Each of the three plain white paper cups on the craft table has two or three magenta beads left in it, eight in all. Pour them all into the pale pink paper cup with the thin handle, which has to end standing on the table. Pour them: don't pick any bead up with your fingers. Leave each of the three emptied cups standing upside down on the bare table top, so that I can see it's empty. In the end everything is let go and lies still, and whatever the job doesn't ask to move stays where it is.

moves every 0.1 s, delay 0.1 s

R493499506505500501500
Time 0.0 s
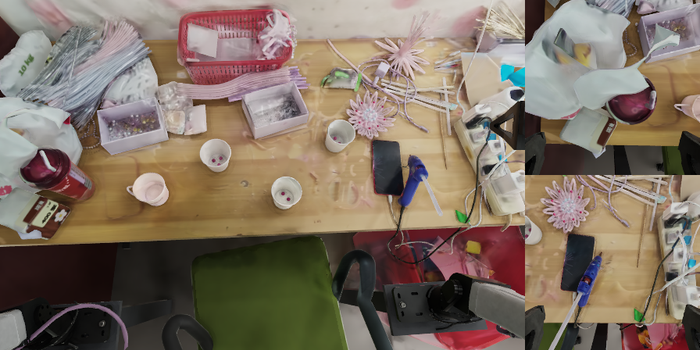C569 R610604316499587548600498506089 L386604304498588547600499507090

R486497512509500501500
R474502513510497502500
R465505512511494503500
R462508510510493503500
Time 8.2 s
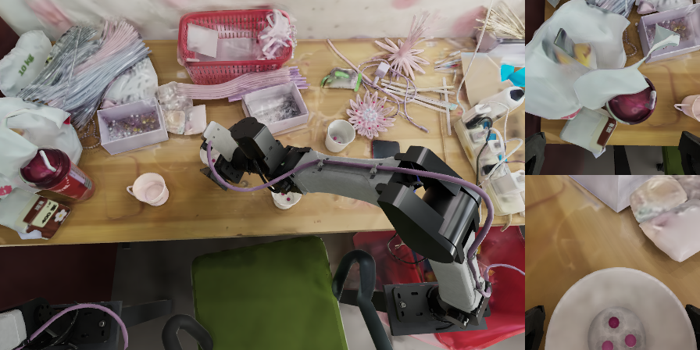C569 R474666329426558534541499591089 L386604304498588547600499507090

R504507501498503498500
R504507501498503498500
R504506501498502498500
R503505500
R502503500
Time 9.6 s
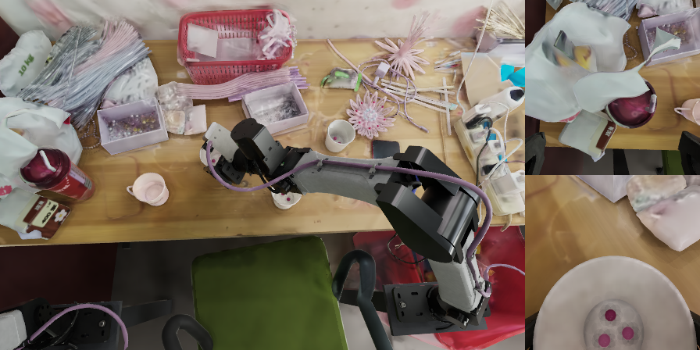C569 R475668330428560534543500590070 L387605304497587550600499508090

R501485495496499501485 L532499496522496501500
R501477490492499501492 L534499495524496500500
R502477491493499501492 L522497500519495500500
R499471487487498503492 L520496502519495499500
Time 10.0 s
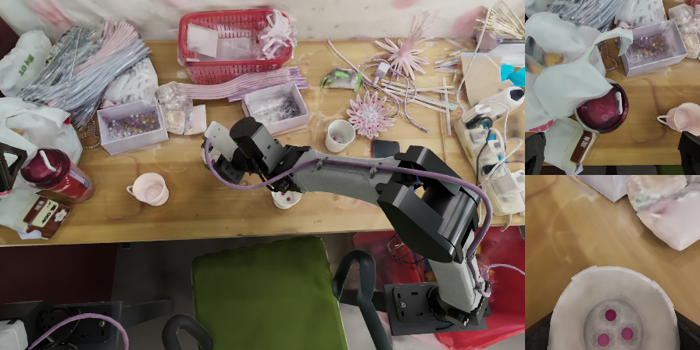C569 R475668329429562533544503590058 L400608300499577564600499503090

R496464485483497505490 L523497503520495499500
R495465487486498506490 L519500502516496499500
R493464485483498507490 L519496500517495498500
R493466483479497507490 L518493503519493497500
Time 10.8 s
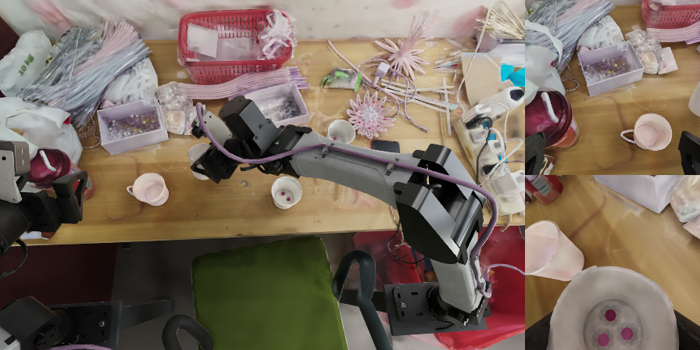C569 R469655322422563509539537584058 L421614296505557582600499494090

R494467482471497507490 L530490501524494493500
R494472482472497506490 L530491500523495492500
R496482484476497504490 L522490501519494492500
R497485484476497504490 L523492500517495493500
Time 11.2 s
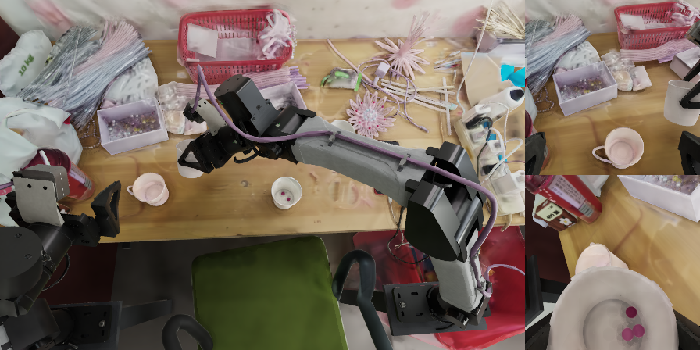C569 R465643318417556494534559573058 L434616293511540591599499488090

R496483485475497505490 L527494498517497493500
R497484489479497505490 L521496497514497494500
R495477490478497506490 L521497496513498494500
R494473489477496507490 L520494497514498494500
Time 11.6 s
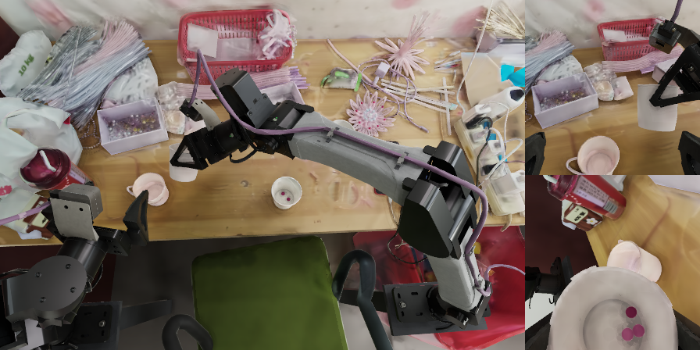C569 R463639315415550482531574559058 L444619292515529594599499485090

R495478491481497506490 L514493498511497495500
R495477491481497506490 L513495497510498496500
R495478492482497506490 L510494498509498496500
R494476493483497507490 L510497497509498497500
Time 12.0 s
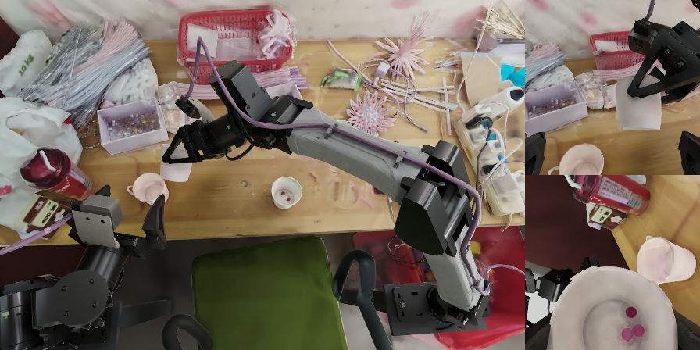C569 R461633312413542473527586544058 L450620290516521596599499484090

R495477494485496507490 L509501497507499499500
R496480494488496506490 L507499498506498499500
R497483495490497506490 L504499498505498499500
R498486496492497505490 L503500498504499500500
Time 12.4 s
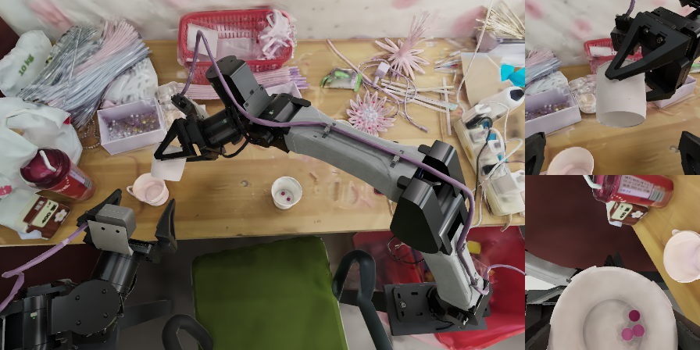C569 R459629310412534466524592531058 L454622289517516597598500482090

R498488496493497505490 L502501498503499500500
R499491495494497504490 L501503498502499501500
R499492495495497503490 L502504498
R499494496496497503490 L500504499502499502500
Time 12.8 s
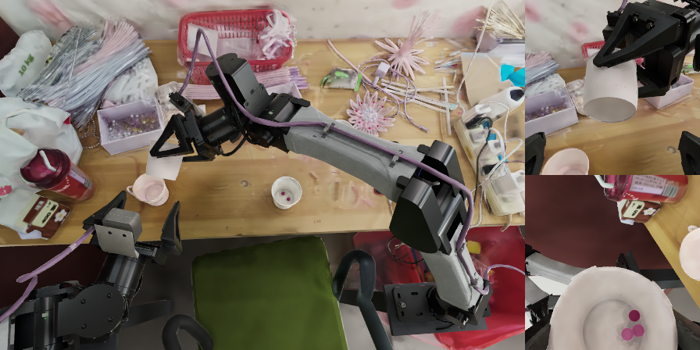C569 R458626309412529464521595525058 L456623289518514597598501482090

R500496497497497503490 L499502499
R500497498499498503490 L497500500
R500497498500498503490 L497499500
R501497498501498502490 L497499500
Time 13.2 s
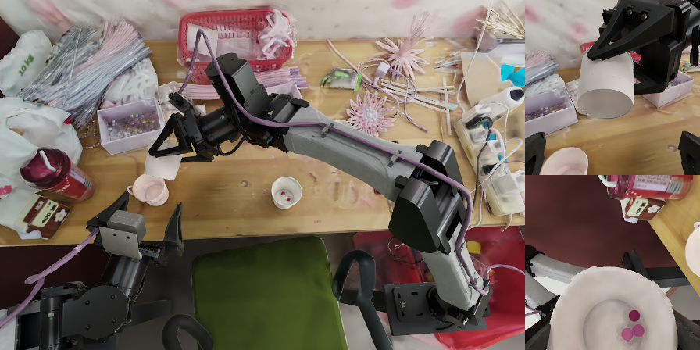C569 R458625309411528463521595521058 L457624288518514597598503481090

R502498498 L497500500
R501499498 L498500500
R501499498
hold
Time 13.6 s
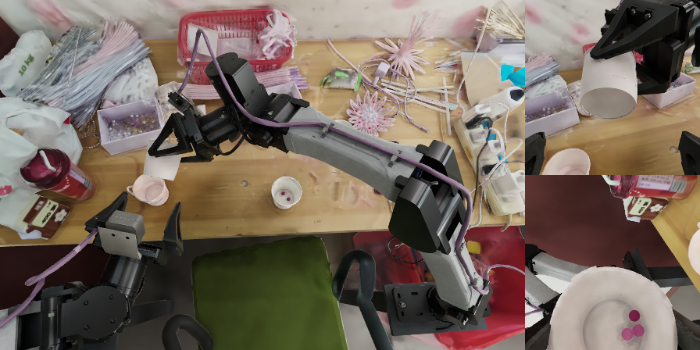C569 R458625309412527462519596521058 L456624289517513598598503482090

hold
hold
hold
L506498512500503498500
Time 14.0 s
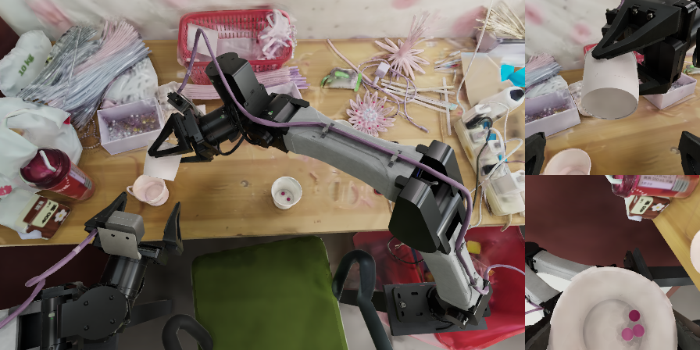C569 R458624308412526461519596522058 L456624289517512598598503483090

L510497522500505497500
L512496524501506497500
L511496522501505497500
L511496519501505497500
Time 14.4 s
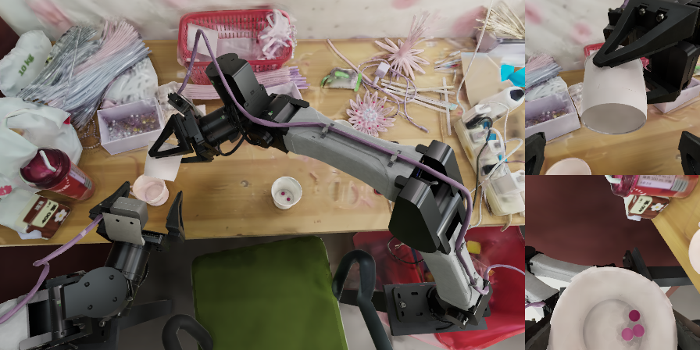C569 R458625308412526461519596523058 L457625294517513598598503483090

L508497519500503498500
L507496516500503498500
L508494513501503497500
L508491512501502497500
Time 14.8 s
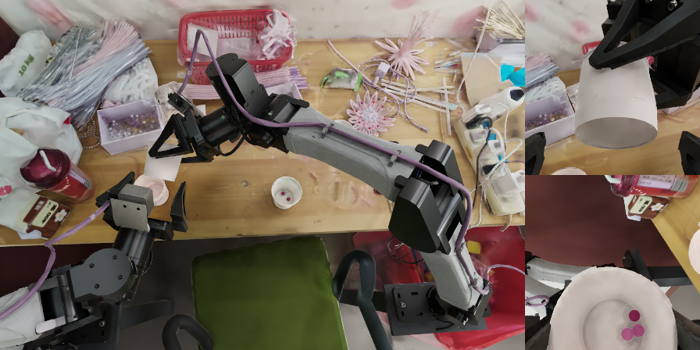C569 R458625308412526461519596523058 L457627299517514598598505482090

L508491512501502497500
L507490512501501497500
L507489510501501496500
L507490509501501496500
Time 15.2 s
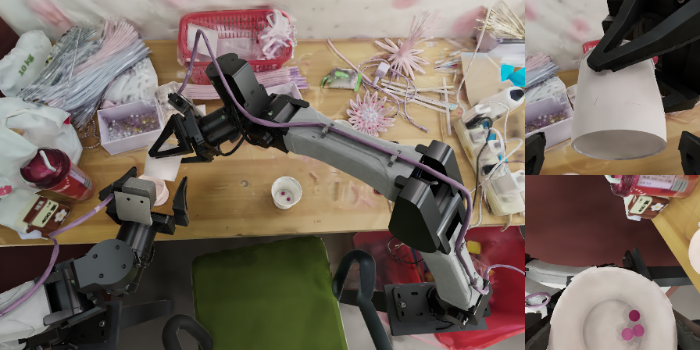C569 R458625308412526461519596523058 L457628302516515598598506483090

L506489508501501496500
L506489507501501496480
L506489506502502496480
L506489505502502496489
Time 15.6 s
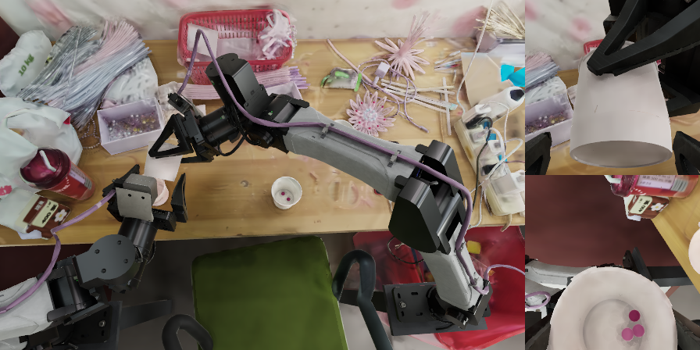C569 R458625308412526461519596523058 L457628303515515598598505484077

L506490504501502497500
L505491504501501497500
L505491504501501497500
L504492503501501497480
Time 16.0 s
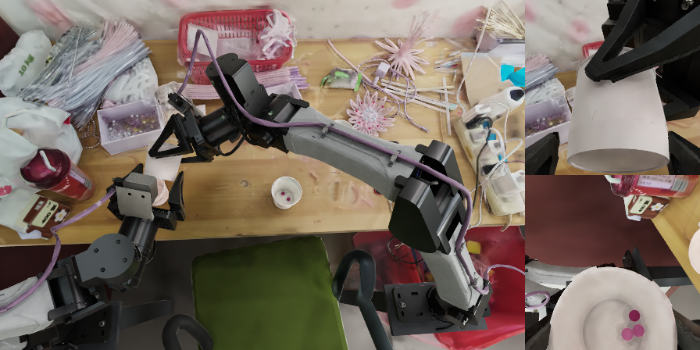C569 R458625308412526461519596523058 L457627304516514598598504483071

L503495502501501498480
L502497501500501499489
L500497501500500499494
L500497501500500499495
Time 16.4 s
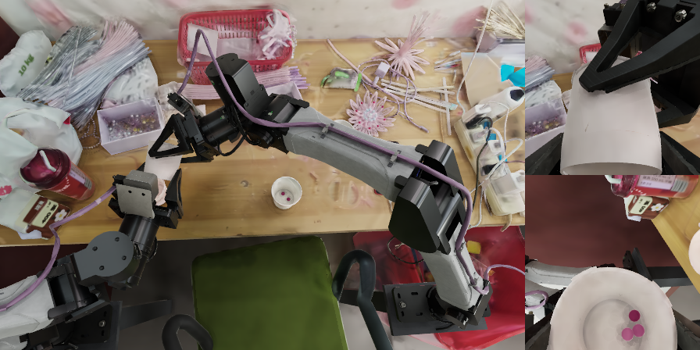C569 R458625308412526461519596523058 L458626304518514597598503482057

L500497500500500499495
L500497500500500499504
L500498500
L500498500
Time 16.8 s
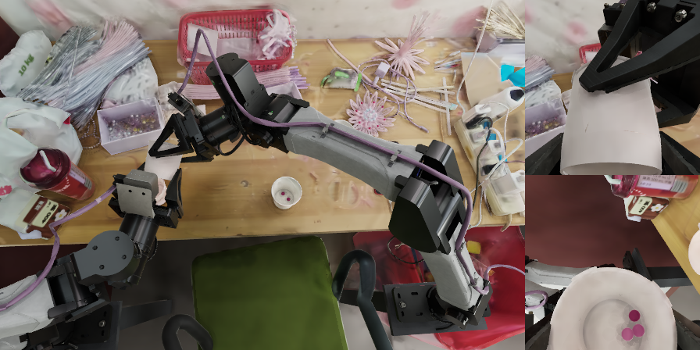C569 R458625309412526461519596523058 L458626304518514597598503482057

L500498500
L500498500
L500498500
L500498500
L500498500
L500498500
L500498500
L500498500
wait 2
R501493499501499502532
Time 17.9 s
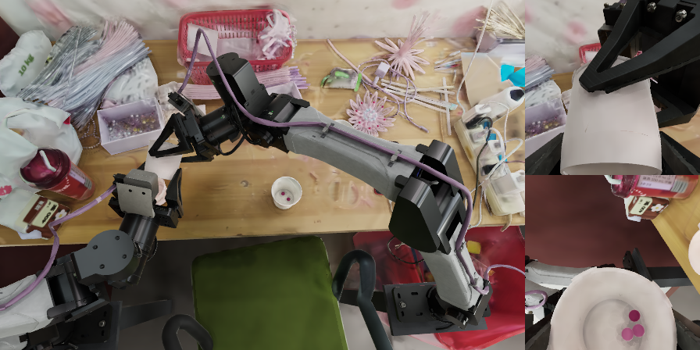C569 R458625309412526461518596523057 L458626305518514597598503482057

R502487498502499503532
R511480497503498504522
R519474496505497505500 L499504499
R531477498506499504500 L497507499499498502500
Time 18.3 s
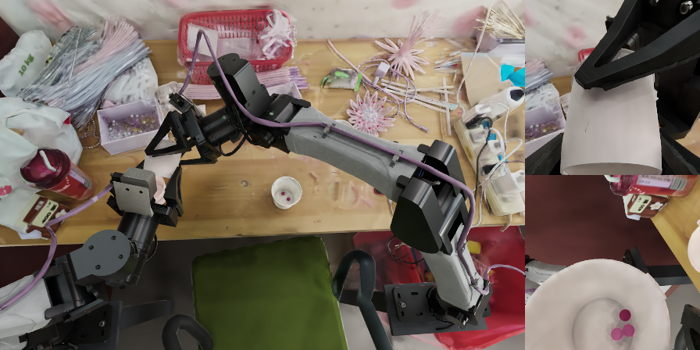C569 R459625308412527461519596522088 L459624305518513598598501481057

R540483505508501503500 L495507500499497501500
R538490508508501501500 L494507500499496501500
R533495510512503499500 L486515496497493500500
R528500508517504497500 L478523492495490500500
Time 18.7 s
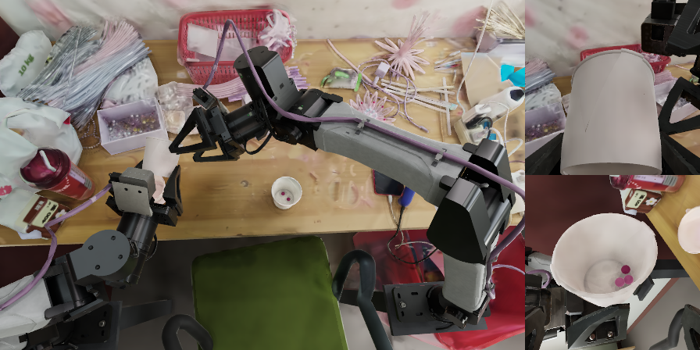C569 R471621309411529464521594526088 L458624305516512598599500483057

R522503503519504496500 L471534485493488501500
R516501504520504496500 L466544480492488504500
R512500506520504496500 L465549476491488506500
R508501506516504497500 L472540482492490506500
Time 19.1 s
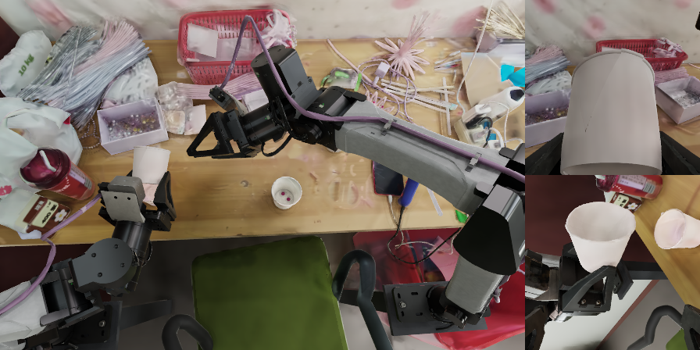C569 R478622309412539472527589538088 L452629301508515598600496493057

R508503505515504497500 L473540481492492507500
R509503505516504496500 L472543479491494509500
R509502505518505496500 L470549476489495511500
R511500506522506495500 L473547478485496512500
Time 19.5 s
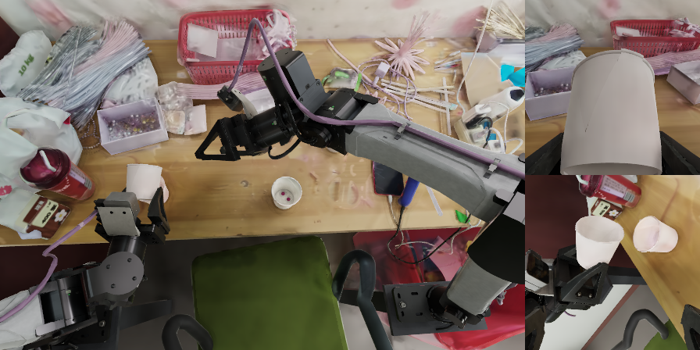C569 R481624311413547482534581547088 L447638296503522597600497498057

R511499504525506495500 L476543481481498512500
R514501503528506495500 L481533488478499510500
R517503503529506495500 L488523494475500507500
R524508504528506495500 L491517498476499505500
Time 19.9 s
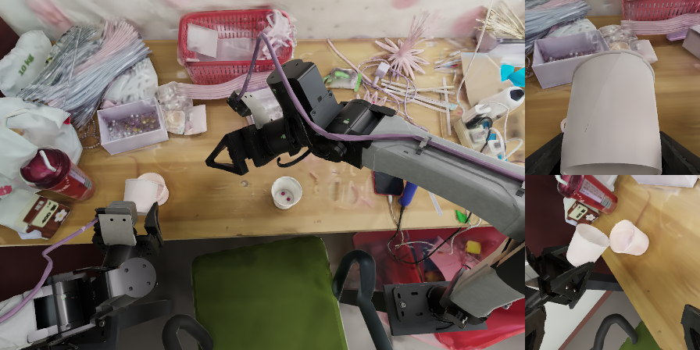C569 R487626310417556496543568560088 L443646292500537593600501499057

R528510504527507495500 L491517498477499506500
R525508504524506497500 L490519495480500507500
R525508504523505497500 L490519494481501507500
R525507504523505498500 L491518494482501507500
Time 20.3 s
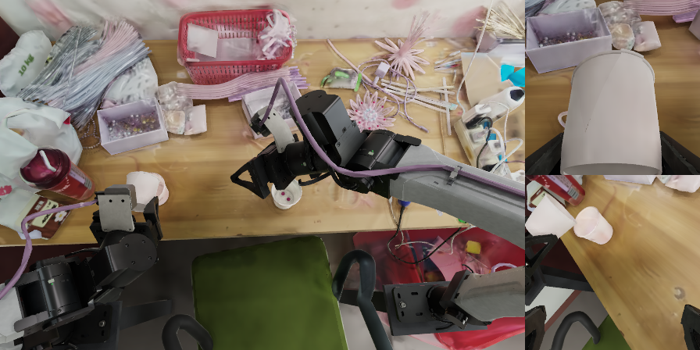C569 R498633307423563512552550569088 L443646295500552585600498501057

R525507503521505498500 L492516495484501507500
R526507502522505498500 L493514495484501507500
R526505503523506498500 L492514494484501507500
R524504504522505499500 L492514494485501507500
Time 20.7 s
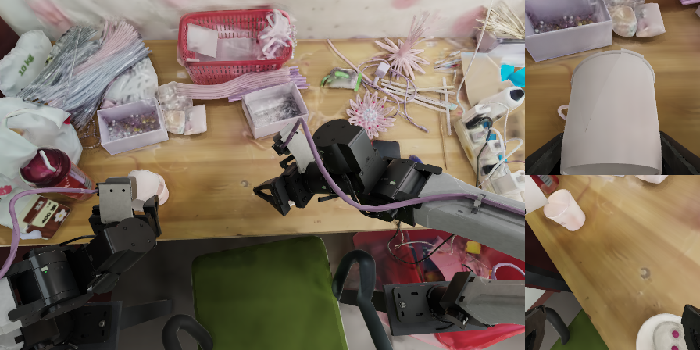C569 R510640305428565525558535574088 L443646295500562579600498501057

R525504505524507499500 L492514494484502507500
R526505506526508500500 L491514494482502507500
R519501506522507501500 L492513494484502507500
R513505505518505501500 L492513493485503507500
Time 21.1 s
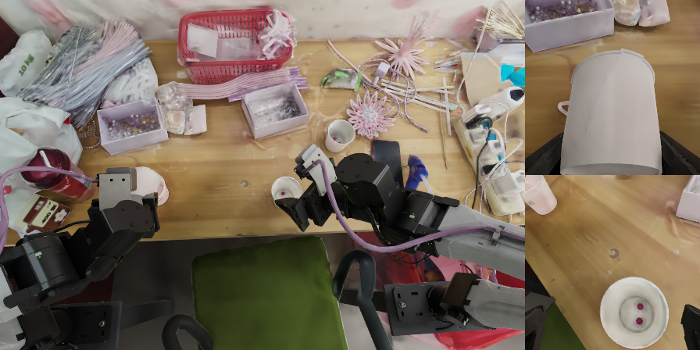C569 R521647302434564540563518575088 L442646297500570572600497502057

R508508503515504500500 L492514492485503507500
R510518497513503498500 L491513493484502507500
R507515497511502499500 L493512493486502507500
R506513498509502499500 L493512492484503507500
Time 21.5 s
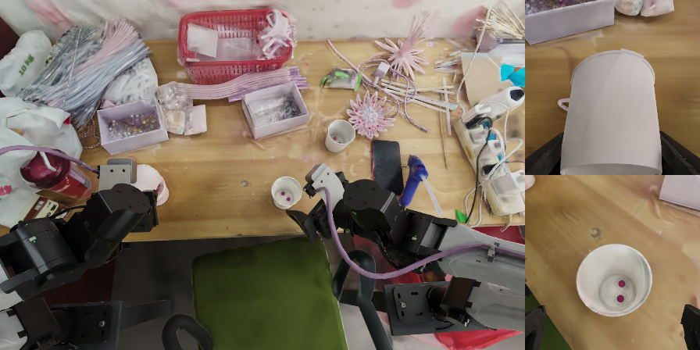C569 R527655299439563548566507575088 L442646298501576565600497502057

R505514497508501499500 L492512491481503507500
R501509499506501500500 L490511491476503507500
R498504502505501500500 L490511489473503507500
R494496506504501502500 L490511488470504507500
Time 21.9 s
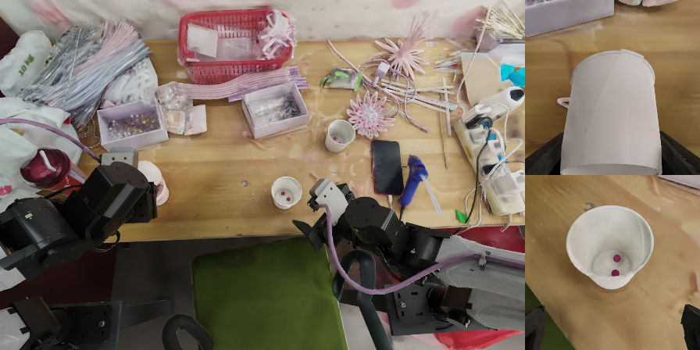C569 R531661296441564550566501575088 L442644300501584555600497503057

R493494506504500503500 L489511487468504506500
R494495505503500502500 L489509487466501505500
R494496505503500502500 L489507486465497504500
R495497504503500502500 L501504484466493502500
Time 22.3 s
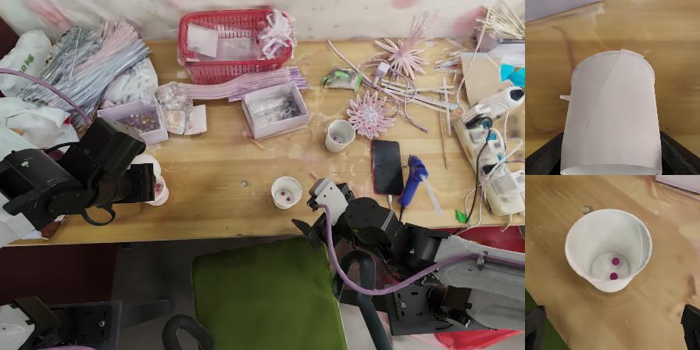C569 R530661297441562551566500575088 L442643304501594535600497505057

R496497503 L511500482468490500500
R497497502 L523501478472488498500
R499498501 L529503476475487497500
R500500499 L528507474478488498500
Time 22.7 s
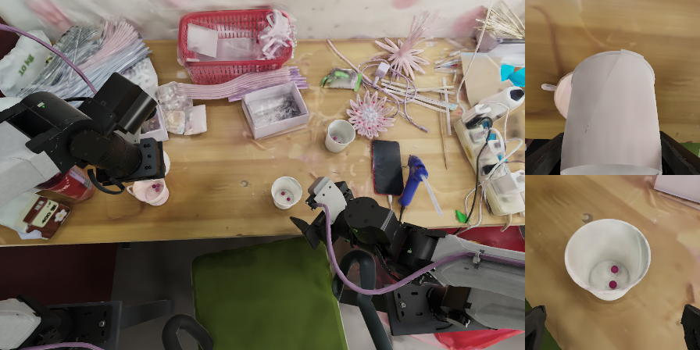C569 R529660298440560553566500575088 L448639307506599516599492515057

L530516470477488499500
R501502499 L529524469477488500500
L524527470478489501500
L522533472476488500500
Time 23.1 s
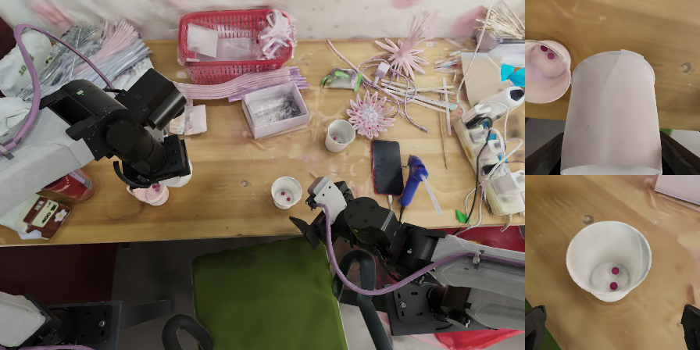C569 R529659298440560553566499575088 L460641305511599504596488525057

L522535474475486499500
L514528478479489500500
L511531481480489500500
L507530484480489500500
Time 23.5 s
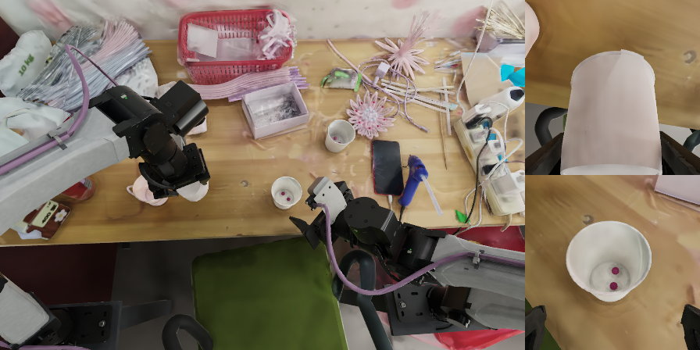C569 R529659298440560553566499575088 L467649302516598490592489537057

L504529485482490500500
L500530485482491502500
L496527486484492503500
L493527484484493504500
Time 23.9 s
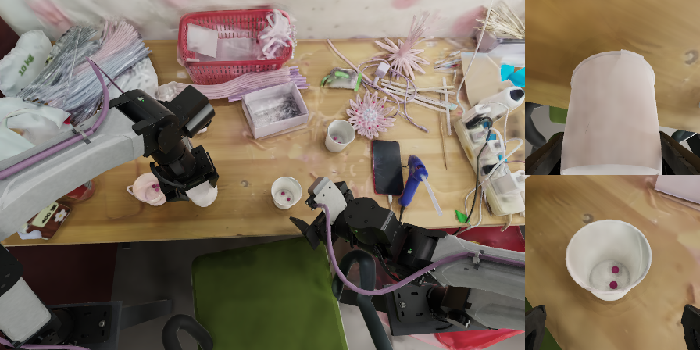C569 R529660298440560553566499575088 L471655301522596482588489545057

L492527483485494505500
L491526482485495505500
L490523481486496506500
L489522480487497506500
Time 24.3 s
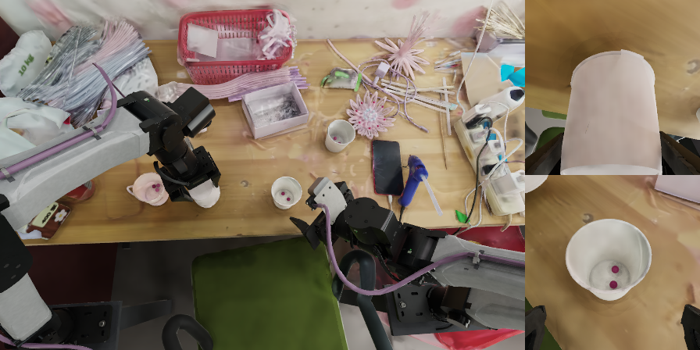C569 R529660298440560553566499575088 L472658302524595479586489550057

L488523479487498507500
L487524479486498507500
L487522480487498507500
L487519480487498507500
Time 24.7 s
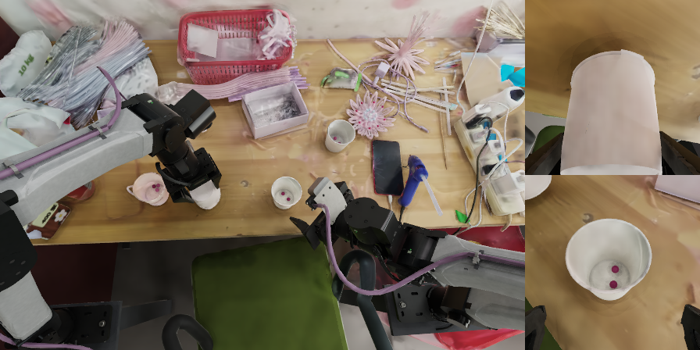C569 R529660298440560553566499575088 L472661302524594477585490551057

L488516479488498507500
L488515479488498507500
L488515479489499507500
L488515479489499507500
